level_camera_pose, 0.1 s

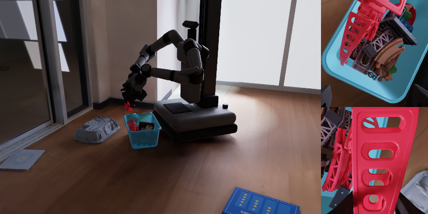R -218 636 1837, 0 88 -48, -87 -24 -43, 34. L -152 581 1673, -9 86 50, 70 -30 65, 71. Base. Camera 908, 0 34 94, 100 0 0
R445659709500588452413476457034 L462645668491586550570470565071 B500500500

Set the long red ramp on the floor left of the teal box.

R446658708488580441421456457000 L456638676501583556569459560071
